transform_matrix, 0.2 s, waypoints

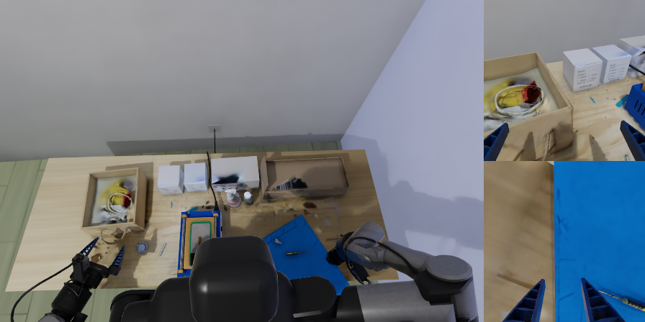R 166 -405 81, 0 1 -100, -47 88 0, 34. L 242 421 196, 91 -34 -25, -34 -94 3, 101. Camera 32 -46 1205, 45 -3 -89, -7 -100 -1
right matrix: -0.881 -0.474 0.005 0.166 -0.474 0.881 0.007 -0.405 -0.008 0.004 -1.000 0.081; gripper: 0.034
left matrix: 0.248 -0.341 0.907 0.242 -0.063 -0.940 -0.336 0.421 0.967 0.027 -0.255 0.196; gripper: 0.101

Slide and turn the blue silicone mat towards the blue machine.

right matrix: -0.881 -0.473 -0.004 0.162 -0.473 0.881 -0.002 -0.414 0.004 0.000 -1.000 0.081
